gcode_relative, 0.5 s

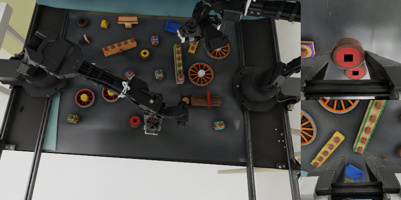R 130 -160 161, 0 0 -100, -43 90 0, 24. L -165 -19 54, 0 2 -100, -100 4 0, 51. Camera -307 -14 811, 27 1 -96, 7 -100 1

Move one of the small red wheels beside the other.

T1 G91 G1 X0.0 Y0.0 Z0.0 A-0.1 B0.1 C0.2 S24.2
T2 G91 G1 X0.9 Y-1.9 Z-22.6 A0.1 B-0.3 C0.2 S8.2
